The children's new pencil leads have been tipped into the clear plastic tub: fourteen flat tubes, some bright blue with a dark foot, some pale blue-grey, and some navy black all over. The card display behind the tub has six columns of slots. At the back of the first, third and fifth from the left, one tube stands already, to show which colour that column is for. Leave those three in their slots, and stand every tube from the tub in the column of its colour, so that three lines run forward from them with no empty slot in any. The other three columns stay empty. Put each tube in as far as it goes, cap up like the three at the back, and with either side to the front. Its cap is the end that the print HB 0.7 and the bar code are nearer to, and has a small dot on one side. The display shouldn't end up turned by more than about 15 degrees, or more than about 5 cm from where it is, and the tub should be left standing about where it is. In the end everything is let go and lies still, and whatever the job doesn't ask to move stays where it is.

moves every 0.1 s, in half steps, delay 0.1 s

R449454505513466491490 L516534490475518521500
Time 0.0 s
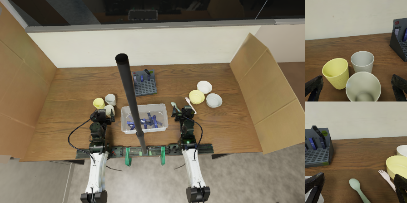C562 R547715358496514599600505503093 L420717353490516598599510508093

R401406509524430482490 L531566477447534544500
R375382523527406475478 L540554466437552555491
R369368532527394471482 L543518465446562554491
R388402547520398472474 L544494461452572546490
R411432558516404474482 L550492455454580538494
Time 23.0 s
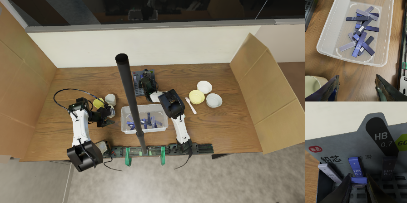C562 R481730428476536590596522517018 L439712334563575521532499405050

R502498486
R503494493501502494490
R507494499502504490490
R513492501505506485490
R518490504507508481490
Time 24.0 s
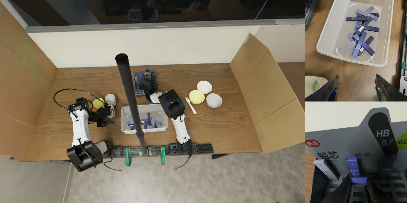C562 R484732426481537591598513515018 L439712334563575521532499405050

R493494501503494495490
R495494502502496496490
R495494502502496496490
R495494502502496496490
R495494502
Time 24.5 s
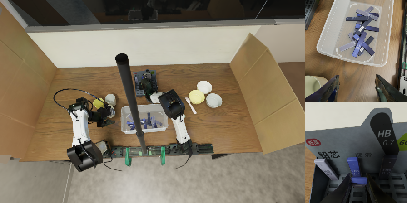C562 R483732426481537591598512516018 L439712334563575521532499405050

R495494502
R495494502
R497494501
R497494501
R497494501
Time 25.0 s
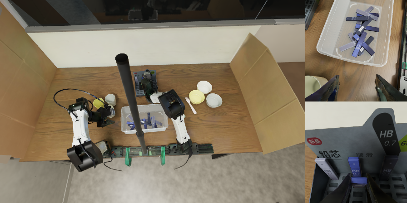C562 R483732426480537591598511517018 L439712334563575521532499405050

R497494501
R497494501
R500506500496502498490
R502518501491504496490
R497518505486502491490
R495518506481500489490
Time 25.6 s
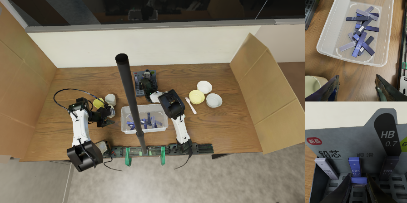C562 R483732427481539590598509517018 L439712334563575521532499405050

R493518510478500485490
R490518511476502485490
R488512516484502488490
R485498522490504493490
R489496519
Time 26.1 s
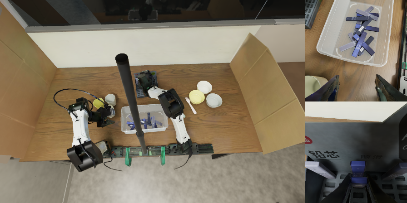C562 R482736427486557581599500517018 L439712334563575521532499405050

R491498515504504502490
R494496513505504503490
R494496513505504503490
R494494513505504503490
R494494513505504503490
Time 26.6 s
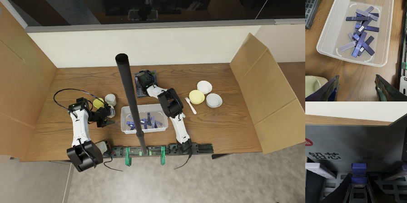C562 R481736428487558580599500517018 L439712334563575521532499405050

R495494511505504503490
R495496511505504503490
R495496511505504503490
R497496507
R500496504
R500496504
R501496503
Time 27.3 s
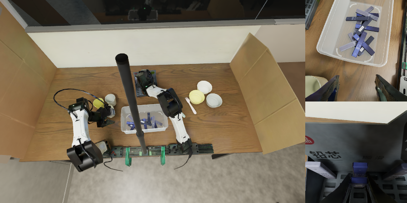C562 R481736430487557581599499516018 L439712334563575521532499405050

R501496503
R502496501
R502496501
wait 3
R500498500500500500522
R500498500500500500522
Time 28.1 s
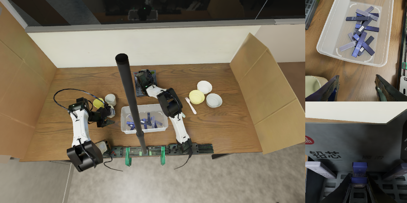C562 R481736430487556582599500515021 L439712334563575521532499405050

R500498500500500500515
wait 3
R503488488498500499500
R508478477495502497500
R497448463499492502500
R481406456507484510500
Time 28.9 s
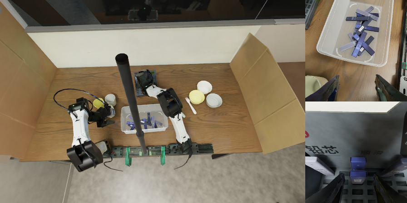C562 R481737428489559580599498515039 L439712334563575521532499405050

R503380455512472517500
R530382459510464520500
R561404458511458518500 L492520498483502523500
R589420460512456517500 L484540497464502545500
R596430441516450512500 L495544511460514567500
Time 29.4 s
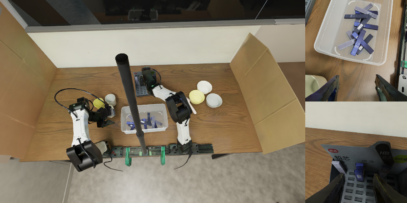C562 R486717423471550582595509529039 L439714333560578515529496405050

R586426423524444511500 L504538529466520579500
R578426399532440508500 L533532553486524586500
R574428382537438506500 L552530568507524589500
R570442358541438501500 L586536566526526572496
R565452345546438497500 L608544561536526556500
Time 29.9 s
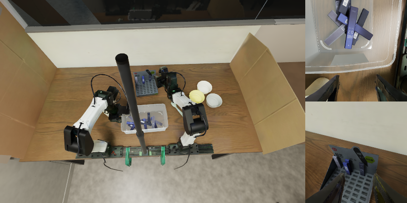C562 R509702411447530579585510552039 L450723339517598492504491400049

R555474338544444492500 L585560531525520536500
R549490337540452490500 L554572507516514523500
R536510365528464491500 L510566489505504518500
R527520394519476491500 L484562473496500518500
R511522433510484493500 L483538483497498512500
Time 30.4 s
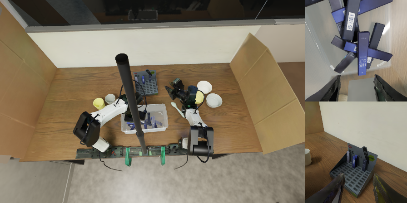C562 R524695386431512572571493570039 L464736342498600500488500401046

R500518456506488496500 L494518495501498507500
R497512472503490497500 L502508501
R499514478501494498500 L502506501
R501514478 L502506501
R500514480 L502506501
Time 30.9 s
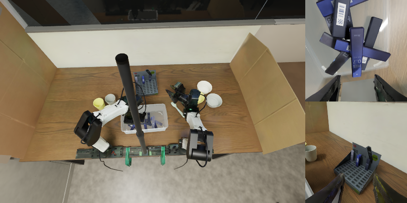C562 R524696381428510569568490573039 L462739340494600499489498401046

R500510485 L502506501
R500506491
R500504496
hold
hold
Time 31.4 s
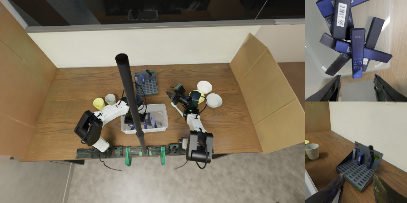C562 R524697379427510568567489574039 L462740340493600500489499401046

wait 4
L510504511511500496500
L520510523521498492500
L510512507518498495500
L497508488509500500500
L495504487
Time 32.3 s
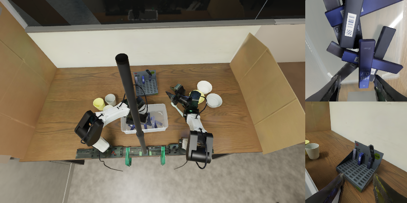C562 R524697379427510567567489574039 L465743342495600507489506401046

L503502499
L503504503
L500506500503500499500
L495506496499500502500
L494506495497500503500
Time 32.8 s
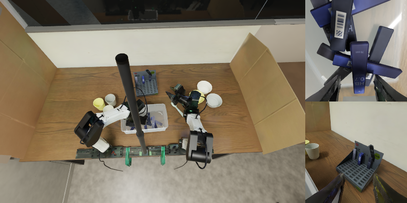C562 R524697379427510567567489574039 L464746340495600508488507401046

L495504496
L496502498
hold
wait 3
L498500499500500500495
L498500499500500500495
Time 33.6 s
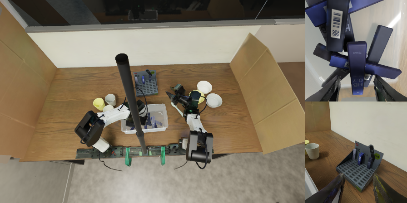C562 R524697379427510567567489574039 L464747340494600507488506401045

L498500499500500500492
L498500499500500500492
L498498499500500500492
L498498499500500500492
L500498500500500500492
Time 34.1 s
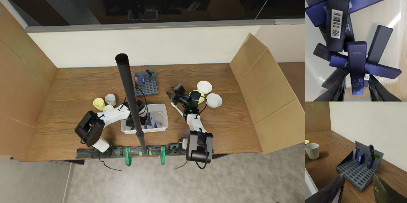C562 R524697379427510567567489574039 L464747340494600507488506401031

L500500500500500500492
L500500500501500498492
L500498500500500500492
L500498500500500500492
L501498503501500498492
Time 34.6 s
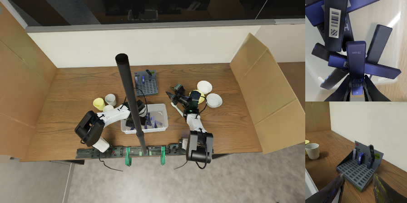C562 R524697379427510567567489574039 L464747339494600506488506401018

L503498503501500498495
L502498501501500498495
L502498501500500500506
hold
L503482503503500497500
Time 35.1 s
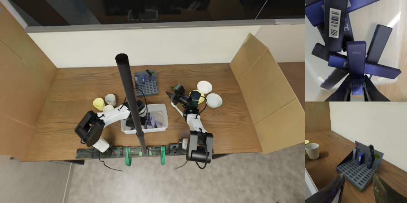C562 R524697379427510567567489574039 L464747339494600506488506401017

L504468506506500496500
L494450495499500502500
L486438487493500506500
L521424503497474488500
L555416519502448468500
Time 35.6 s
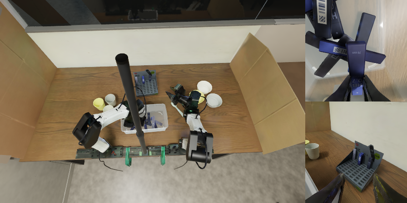C562 R524697379427510567567489574039 L461741336490599501489500401017

L571428524499422455500
L565444517490406451500
L558460509478398452500
L557464506472396452500
L560460513468396450500
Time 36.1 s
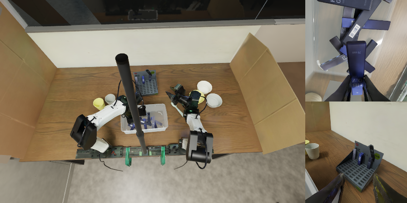C562 R524697379427510567567489574039 L469732338511599497535494406017

L561456515464398450500
L559454514456400451500
L557452515454402452500
L554448516448404451500
L550446516443406452500
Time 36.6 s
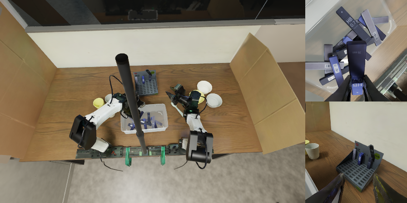C562 R524697379427510567567489574039 L476728341537593493575466443017

L545446512436412453500
L538446509429416454500
R479504484499492497500 L533446504422420455500
R458508467498486495500 L529444505418424453500
R428500442503474493500 L524438505414430453500
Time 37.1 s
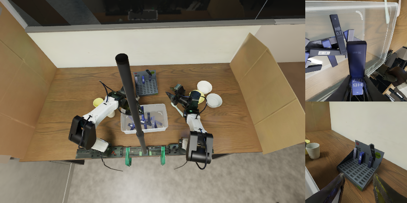C562 R524698378426512567566490575039 L484719346566574492575435513017

R407492426510466493500 L520434505409434453500
R402488413512462492505 L515428505405442454500
R405490405512460492505 L509426504401446452500
R415490403514462493500 L501428503405456454500
R424488403515464496500 L496432500409464458500
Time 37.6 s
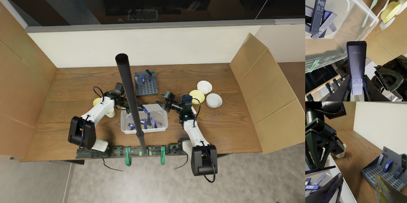C562 R505696360413513547545485588043 L486709350586550493540442571017

R442490420514470498500 L492446498427474466500
R455490435512476499500 L489458499446482473500
R475498464507486499500 L493470497465490481500
R486502483503492499500 L496478494480496486500
R494506495 L499482493489498490500
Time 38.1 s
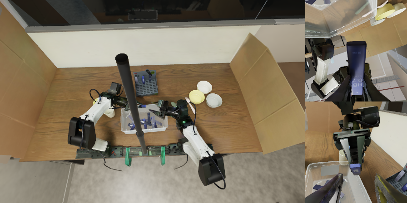C562 R496694347406510532529477593043 L484703352594534493519467593017

R494504495 L500486496495500491500
R494504495 L499486497497500492500
R493504497 L499488497497500492500
R495504497 L500490496498500495500
R496504498 L499494497
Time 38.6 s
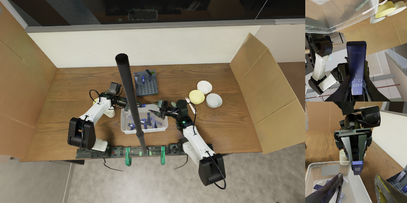C562 R495694346405510531528477593043 L484702351595531492518470594017

hold
hold
hold
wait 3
R486494507508496502500
R473488512517492501500
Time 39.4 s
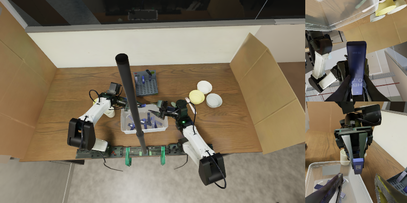C562 R495694346405510530527476593043 L484701351595530492517470594017

R464496516513490500500
R464504521505492498500
R467496518
R471484515506498501500
R476474513508500502500
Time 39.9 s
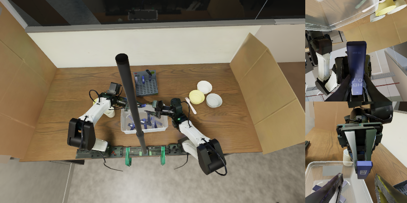C562 R488699347403511523520475595043 L484701351595530492517470594017

R481472513507500503500
R488468512507502503500
R492468512507502503500
R497466512509502504500
R497468512507502503500
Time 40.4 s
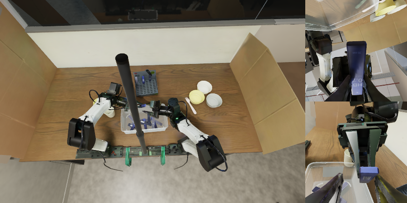C562 R485700347403512522518475595043 L484701351595530492517470594017

R497470512507502503500
R498468510507502503500
R498476508505500503491
R498486504504500502491
R499494502502500501482
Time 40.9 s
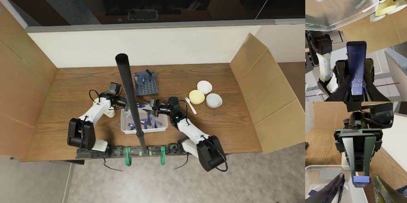C562 R485696349403510523519472594037 L484701351595530492517470594017

R500500500500500500482
R500500500500500500482
R500500500500500500486
R500500500500500500487
R500500500500500500492
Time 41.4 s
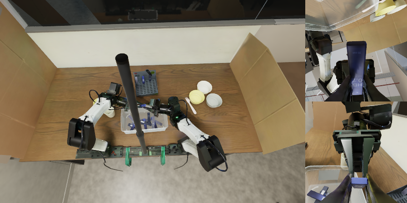C562 R485696349403510523520472594018 L484701351595530492517470594017

R500500500500500500492
R500500500500500500492
hold
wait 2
L500500500500500500523
L500500500500500500523
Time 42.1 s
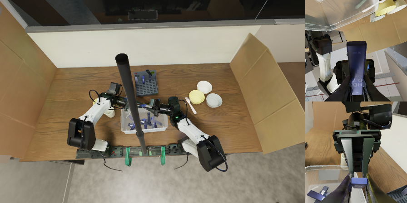C562 R485696349403510523520472594018 L484701351595530492517470594022

L500500500500500500512
hold
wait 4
L481502493513508501500
L462502487525514503500
L448498502566518506500
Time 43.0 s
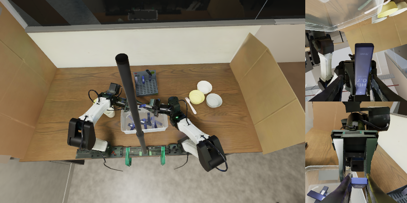C562 R485696349403510523520472594018 L483702350595531491518473595039

L446492521604522504500
R504502548486524502490 L444494520621526510500
R507506594471548502490 L445498510623530515500
R505510632459564503490 L445498499624536522505
R504512648453572507490 L445500494622538526505
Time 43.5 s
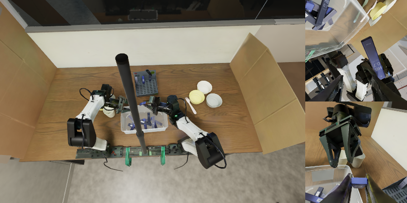C562 R484697357407513533530478593018 L470705350591540499530433568040

R507522651452574509490 L445506490619542529500
R513530652453576511490 L446510484613546532500
R517534644458576514490 L447516476609550535500
R519540639462576515490 L448518474606554538500
R523544627466574515490 L449518472603558539500
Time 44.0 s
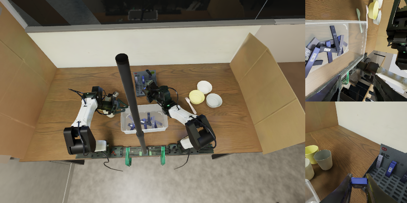C562 R484702386429525566568502573018 L458706348584553510553415504044

R524544619471572515490 L450520470600562542500
R526546607477568516490 L452520467597566543506
R523548599482566516490 L453520463594570544506
R520552586484560515490 L454520461592574545500
R516550580489554515490 L456520457589576546500
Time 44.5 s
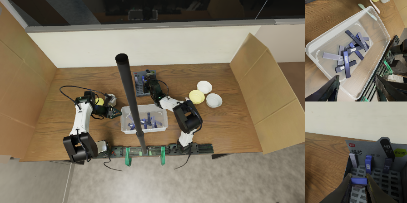C562 R486712409459534585591515538018 L448709342575565516560445441049

R504550568492540512490 L459516459579572543500
R493550558494528508490 L463514461569568541500
R489544543497516505490 L471510471554552532500
R488534534498510504490 L479510479538538522500
R493526521498506504490 L489506486523524513500
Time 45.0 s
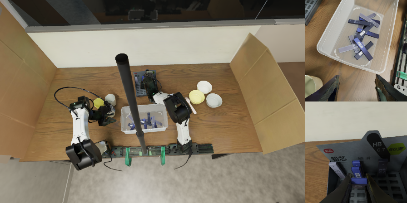C562 R485723421476537590596519518018 L440712336565573520539491408049

R494522513500504504490 L496502489512514508500
R497522505 L502500492505508503500
R497524503 L503500493
R498526499 L503498493
R499528497 L503498493
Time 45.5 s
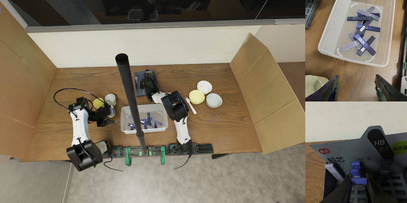C562 R484725424476536590597519517018 L439712335563575521532499405049

R499530493 L502498496
R500534491
R501536487
R502540486494502499490
R502540486494502499490
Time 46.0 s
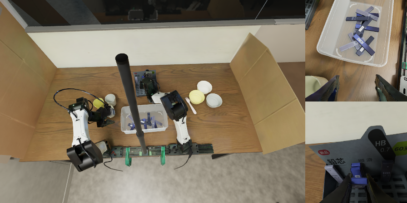C562 R484726424476534591596520517018 L439712334563575520531499405049

R503540484492502498490
R505540485492502498490
R505538485492500498490
R505538485492500498490
R505538485492500498490
R503530488494500499490
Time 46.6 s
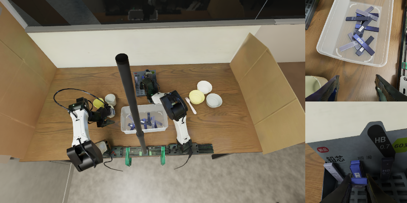C562 R484728424477535591597520517018 L439712334563575520531499405049

R501518494
R499506497
R499504497
R499504497
R498504499
R500504500
R500504500
R500504500
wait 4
R501500498
R502498496
R502498490
R503500484
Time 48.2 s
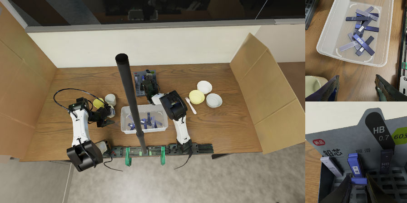C562 R485730423477536590596521516018 L439712334563575520531499405049

R503500484
R502500486
R507496494499502497490
R512494499501504494490
R517492501503506488490
R522490501506508483490
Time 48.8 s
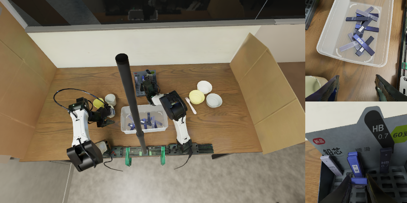C562 R485731422477535591596521516018 L439712334564574520531499405049

R523492502505508480490
R522492501506506478490
R509496500503500484490
R501500498501496489490
R501498498501496494490
